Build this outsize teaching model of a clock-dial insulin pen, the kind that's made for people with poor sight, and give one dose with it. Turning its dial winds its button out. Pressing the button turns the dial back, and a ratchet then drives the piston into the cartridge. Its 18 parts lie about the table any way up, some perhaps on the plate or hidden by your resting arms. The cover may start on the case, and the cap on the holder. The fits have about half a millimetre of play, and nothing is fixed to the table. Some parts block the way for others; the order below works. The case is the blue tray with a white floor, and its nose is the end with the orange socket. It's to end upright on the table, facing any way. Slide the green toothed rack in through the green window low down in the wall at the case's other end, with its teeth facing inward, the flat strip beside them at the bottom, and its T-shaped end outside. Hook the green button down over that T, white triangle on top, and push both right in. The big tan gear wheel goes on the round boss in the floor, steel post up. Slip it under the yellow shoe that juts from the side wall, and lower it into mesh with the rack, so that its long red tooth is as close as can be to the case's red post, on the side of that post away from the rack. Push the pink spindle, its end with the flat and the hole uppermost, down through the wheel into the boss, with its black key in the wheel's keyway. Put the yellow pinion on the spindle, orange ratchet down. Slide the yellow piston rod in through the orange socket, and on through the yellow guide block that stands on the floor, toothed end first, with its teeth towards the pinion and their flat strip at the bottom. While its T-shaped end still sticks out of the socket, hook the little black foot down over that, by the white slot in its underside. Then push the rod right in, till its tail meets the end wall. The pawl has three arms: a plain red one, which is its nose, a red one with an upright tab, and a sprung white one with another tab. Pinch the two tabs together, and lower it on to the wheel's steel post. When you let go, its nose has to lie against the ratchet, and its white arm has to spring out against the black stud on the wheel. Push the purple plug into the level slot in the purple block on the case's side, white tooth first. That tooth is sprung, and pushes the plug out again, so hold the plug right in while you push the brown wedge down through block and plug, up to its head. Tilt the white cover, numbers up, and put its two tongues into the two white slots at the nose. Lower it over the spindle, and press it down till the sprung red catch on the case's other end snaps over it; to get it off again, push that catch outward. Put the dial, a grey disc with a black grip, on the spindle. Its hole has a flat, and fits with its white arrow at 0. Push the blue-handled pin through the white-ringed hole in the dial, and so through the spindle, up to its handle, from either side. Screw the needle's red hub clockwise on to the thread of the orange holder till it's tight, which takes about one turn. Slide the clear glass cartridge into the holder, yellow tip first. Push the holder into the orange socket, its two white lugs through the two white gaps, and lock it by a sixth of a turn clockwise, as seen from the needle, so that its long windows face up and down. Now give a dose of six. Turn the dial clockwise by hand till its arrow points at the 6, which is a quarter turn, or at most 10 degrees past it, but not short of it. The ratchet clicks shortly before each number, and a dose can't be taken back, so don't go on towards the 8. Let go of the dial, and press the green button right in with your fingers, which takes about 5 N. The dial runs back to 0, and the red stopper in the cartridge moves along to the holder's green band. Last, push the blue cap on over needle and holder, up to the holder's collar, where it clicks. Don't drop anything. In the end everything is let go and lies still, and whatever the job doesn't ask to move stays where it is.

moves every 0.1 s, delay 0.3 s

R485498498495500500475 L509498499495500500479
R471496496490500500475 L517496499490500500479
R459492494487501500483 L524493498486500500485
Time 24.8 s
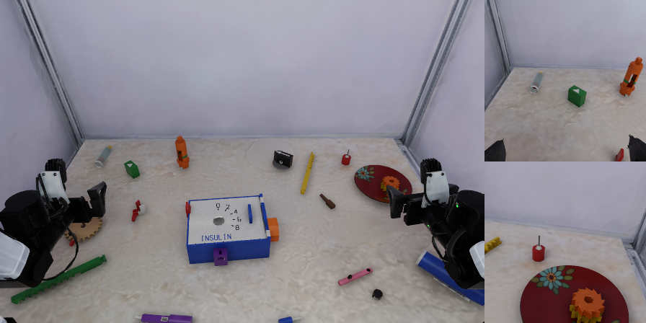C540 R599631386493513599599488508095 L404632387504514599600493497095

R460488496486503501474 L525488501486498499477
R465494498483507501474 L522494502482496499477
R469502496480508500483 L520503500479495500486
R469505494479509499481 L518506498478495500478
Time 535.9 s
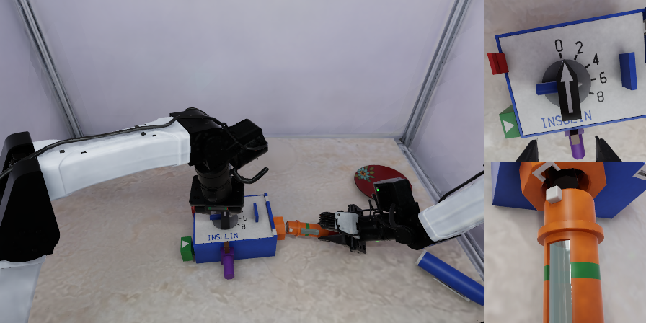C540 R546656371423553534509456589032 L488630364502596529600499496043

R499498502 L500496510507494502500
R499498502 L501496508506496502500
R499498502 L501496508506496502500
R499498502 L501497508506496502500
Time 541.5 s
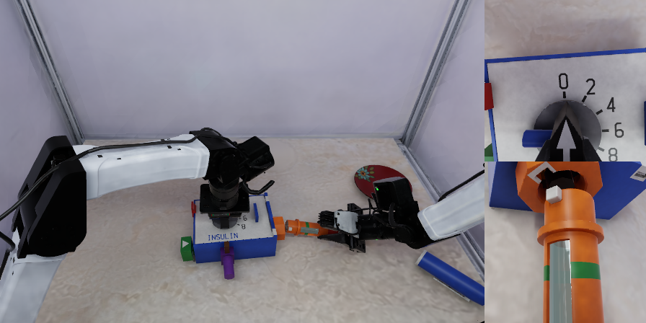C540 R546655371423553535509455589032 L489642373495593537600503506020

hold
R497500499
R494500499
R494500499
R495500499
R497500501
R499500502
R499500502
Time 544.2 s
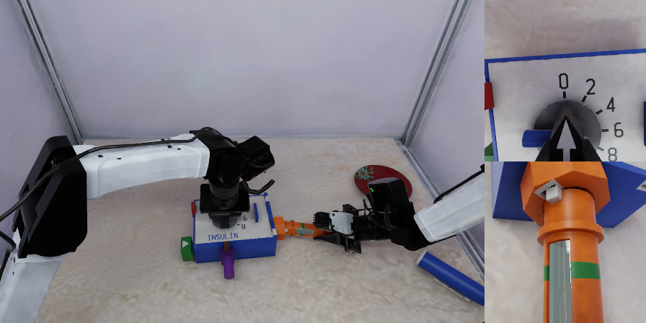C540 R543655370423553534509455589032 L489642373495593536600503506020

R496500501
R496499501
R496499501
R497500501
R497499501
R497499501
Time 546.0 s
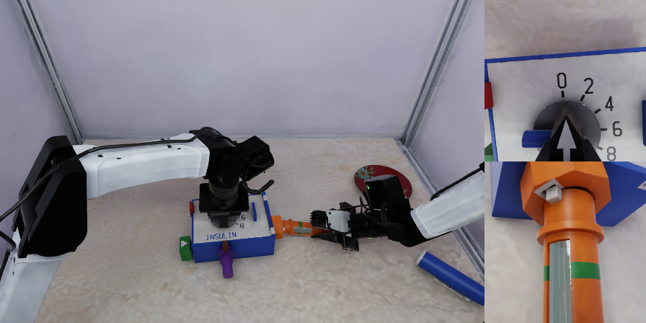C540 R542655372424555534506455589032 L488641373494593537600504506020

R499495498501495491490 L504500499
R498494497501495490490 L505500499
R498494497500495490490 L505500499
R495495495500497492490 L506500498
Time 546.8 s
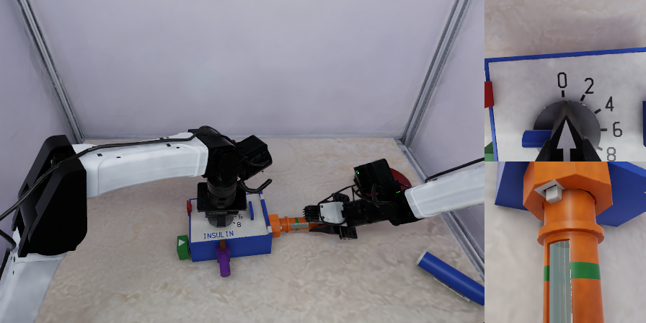C540 R541653374428564529493453588032 L486641374492593537600505508020

R487499492 L507500498501502497500
R488499492 L508500498500502497500
R489499491 L509500498500502497500
R490499491498497500490 L509500497500503497500
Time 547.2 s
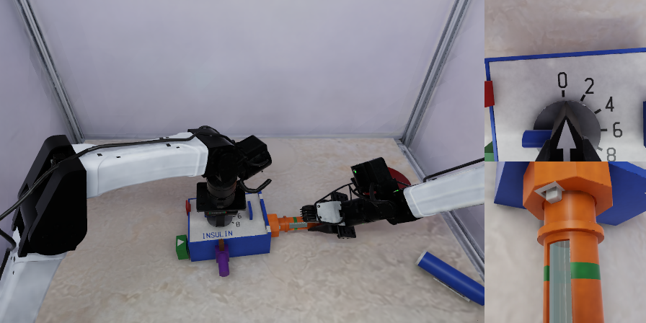C540 R540652375430565530493452588032 L486641374491592537599506509020

R490500491498497500490 L510500497500503497500
R490500491498497500490 L510500497500503496500
R490500491498497500490 L510500497500503496500
R490500491498497500490 L510500497500503497500
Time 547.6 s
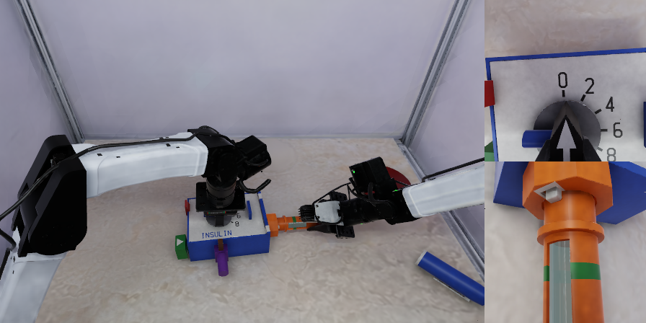C540 R539652375431566530493452588032 L485641374491592537599506509020

R490500491498497500490 L510500497500503497500
R490499491498497500490 L510500497500503497500
R490499491498497500490 L510500497500503496500
R490500491498497500490 L510500497500503496500
R490500491498497500490 L510500497500503497500
R490500491498497500490 L510500497500503497500
R491500492498497500490 L509500498500502497500
R493499494498497500490 L508500498500502497500
R494500495498497500490 L507500498500502498500
R495499496499496500490 L506500498
R496500498499496500490 L505500498
R498500499499497500490 L504501499500501499500
R499500500499497500490 L504501499
R500500501499497500490 L503501499
R500501501499497500490 L503501499
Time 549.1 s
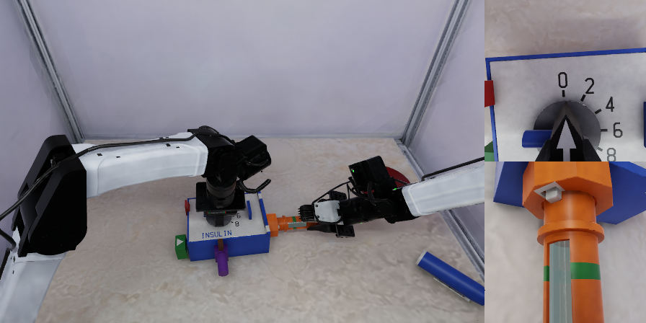C540 R539652375431566530492452587032 L485641374491592537599506509020

L503501499
R500502499 L503501499
R500502499 L503501499
R500502499 L503501499
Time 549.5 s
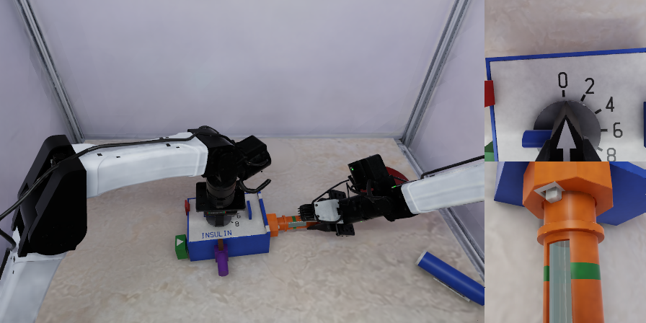C540 R539652375431567529490452587032 L485641374491592537599506509020

R499502498 L503501499
R497502498 L503501499
R496502498 L503501499
R497502498 L503501499
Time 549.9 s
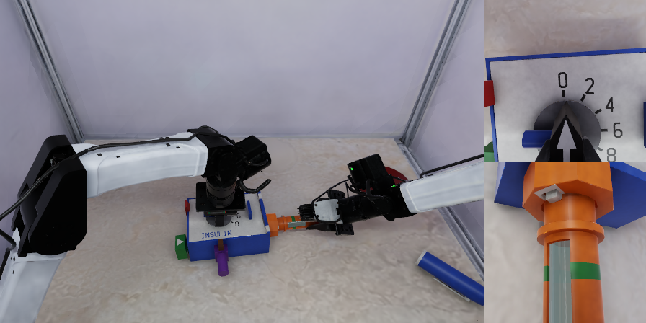C540 R539652375430566528489452587032 L485641374491592537599506509020

R497502498 L503501499
R499502498 L503501499
R502501498 L502501499
R504502499
R504502499
R504502499
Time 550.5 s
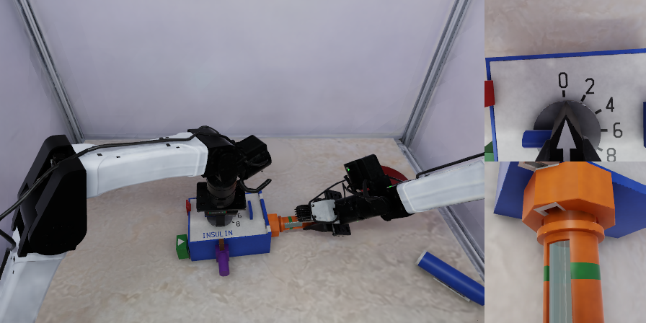C540 R537652375430566527488452587032 L486641374491592537599506509020

R503501499
R503501499
R503501499
R503501499
R503501498
R502501498
R499501498
R496501498
R496501498
R494500499499502500490
R491500499
R491500499
R492499499
R492500499
R492500499
R492500499
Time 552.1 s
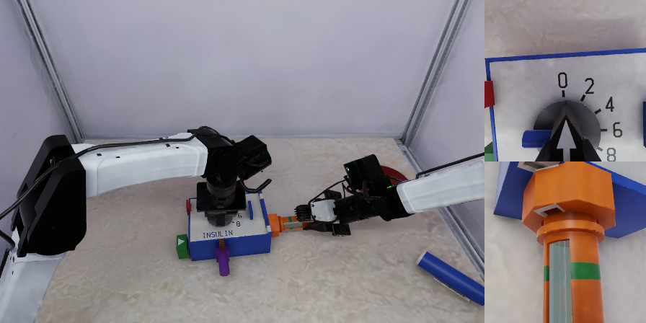C540 R537652375430566527489452587032 L486641374492592538599505508020

R492499499
R492499499
R492499499
R492500499
R492500499
R492499499
R492499499
R492499499
R492500499
R491499499501502500490
R490499499502501500490
R489499498
R489500498
R489500498500501500490
R489500498498501500490
R489500498
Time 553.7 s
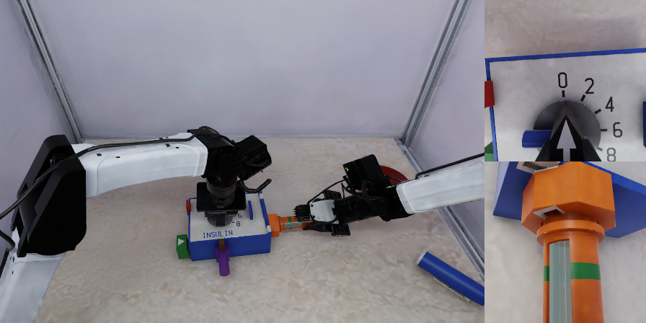C540 R536652375431566528489452587032 L486641374492592538599505508020

R489500498
R489500498
R489500498
R489500498
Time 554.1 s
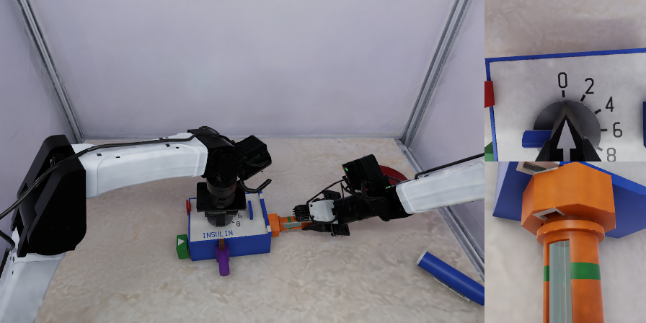C540 R536652375431567528489452587032 L486641374492592538599505508020

R489500498
R489500498
R489499498
R489500498
R489500498
R489499498
R489500498
R489499498
R489499497
R489499495500501500490
R490499495
R490498495
R490499495
R491499496
R491499496
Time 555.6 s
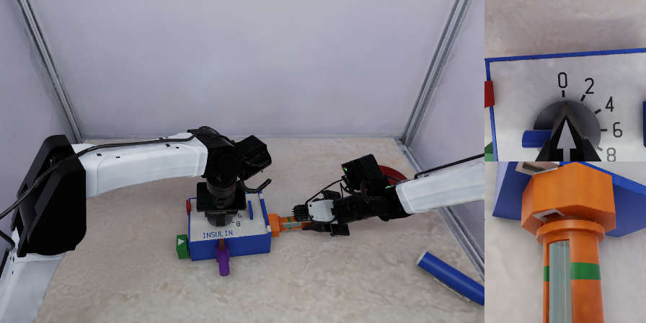C540 R536652375432567528490453587032 L486641374492592538599505508020

R491499496
R491499496
R491499496
R491499496
R491499496
R491499496
R491499496
R491499496
R491499496
R491499496
R489499496
R488499496
R487500496
R485500496
R485500496
R486500496
R487500496
R488499497501498502490
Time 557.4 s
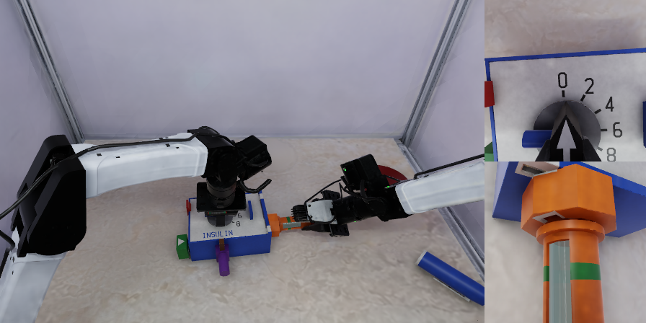C540 R536652375432568529490453588032 L486641374492592538600505508020

R487499497502498502490
R487499497502498501490
R487499497502497501490
R488499497502497502490
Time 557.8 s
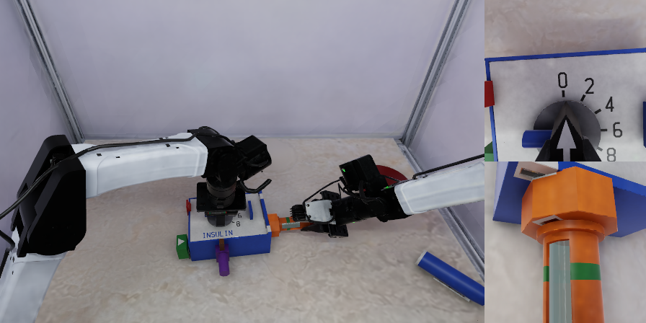C540 R536652374433568529491454589032 L486641374492592538599505508020

R488499497502497502490
R488499497502497501490
R488499497502498501490
R488499497502498501490
R488499497502498502490
R489499498495497500490
R490499498488497499490
R491499498481497499490
R492500497477497499490
R492500496475498501490
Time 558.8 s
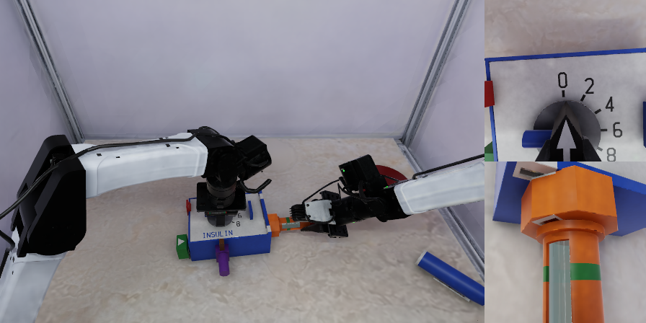C540 R536652374434569528492456589032 L486641374492592538600505508020

R493499496474498501490
R493499496474499502490
R493498496474499502490
R494498496474499502490
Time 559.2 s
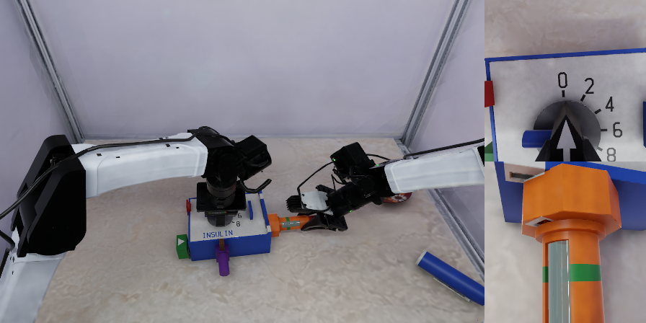C540 R535652374437577512489476597032 L486641374492592538600505508020

R494498496473499502490
R494498496473500502490
R494498496473500502490
R495498496474500502490
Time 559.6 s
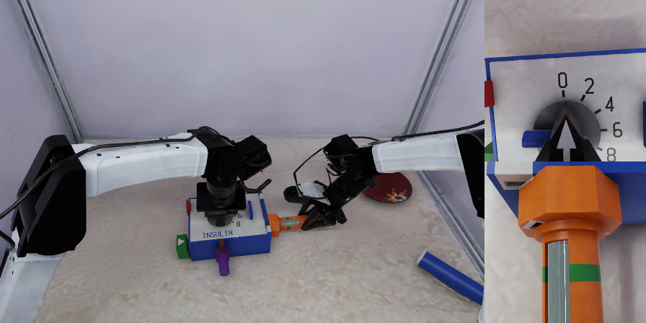C540 R536652374440579492489502599032 L486641374492592538600505508020

R495497496474500502490
R495497496474500503490
R495497496473501503490
R495497496473502503490
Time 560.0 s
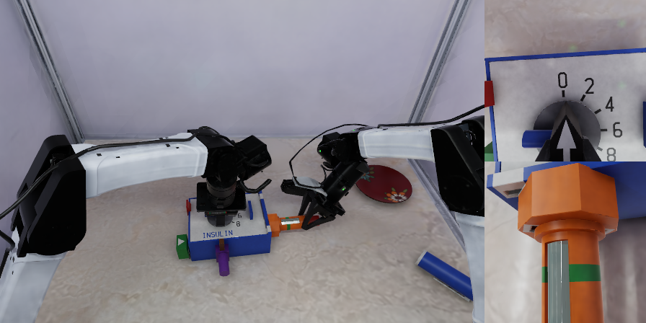C540 R536652374442577472490527596032 L486641374492592538600505508020

R495497496473502503490
R495497497480502503490
R495497497487502504490
R495497497490504504490
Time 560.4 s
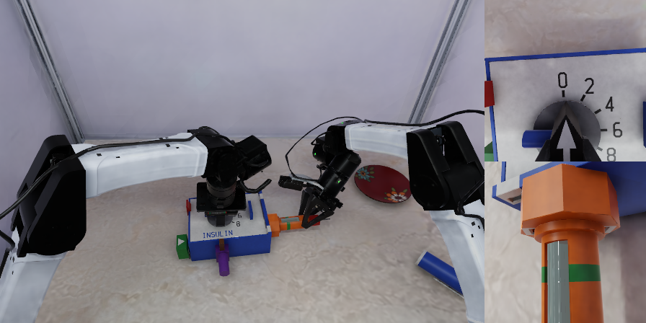C540 R536652373445569454491550586032 L486641374492592538600505508020

R494498497492505504490
R494498497492505504490
R494498497492505504490
R494498498492505504490
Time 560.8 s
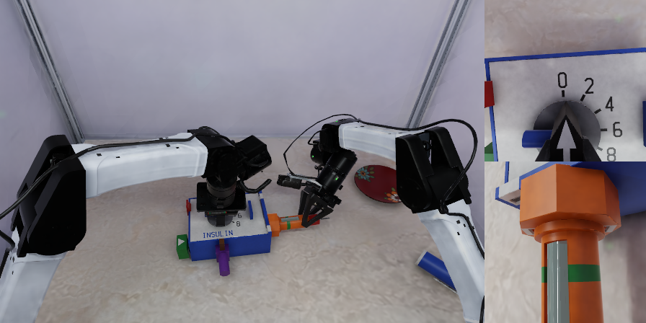C540 R536652374446566448490556582032 L486641374492592538600505508020

R495498498493505504490
R495497498494504504490
R495497499495504504490
R495497499496503503490
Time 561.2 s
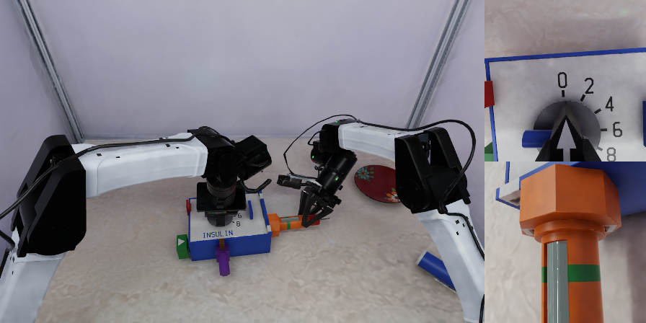C540 R536652374445565447490557581032 L486641374492592538600505508020

R495497499497503503490
R495497499498502502490
R495497499
R495497499
